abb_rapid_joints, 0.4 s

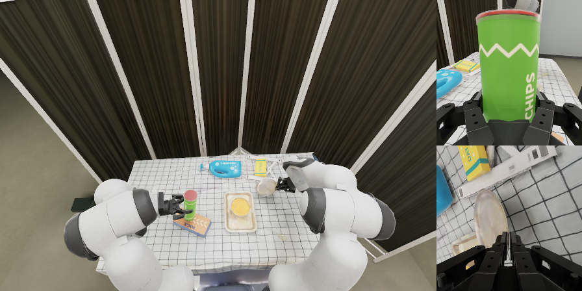R joints -22 13 8 -133 49 142 -72, 531 -312 112, 23 45 -87, -40 -77 -50, 4. L joints 23 10 7 -148 -71 92 112, 391 201 180, 20 -96 -18, -98 -21 4, 58. Camera -84 26 1127, 69 2 -72, 0 -100 -2
T_ROB_R: MoveAbsJ [-22.2,12.9,8.1,-133.0,48.7,142.3,-72.4], vmax, fine, tool0;
T_ROB_R: g_MoveTo 4.3;
T_ROB_L: MoveAbsJ [22.6,10.4,6.9,-147.7,-70.9,92.0,112.1], vmax, fine, tool0;
T_ROB_L: g_MoveTo 57.6;

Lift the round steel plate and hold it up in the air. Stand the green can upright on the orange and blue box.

T_ROB_R: MoveAbsJ [-22.2,13.5,8.1,-132.5,48.6,142.3,-72.4], vmax, fine, tool0;
T_ROB_R: g_MoveTo 0.0;
T_ROB_L: MoveAbsJ [25.0,15.5,7.6,-145.0,-67.0,83.3,116.9], vmax, fine, tool0;
T_ROB_L: g_MoveTo 17.7;
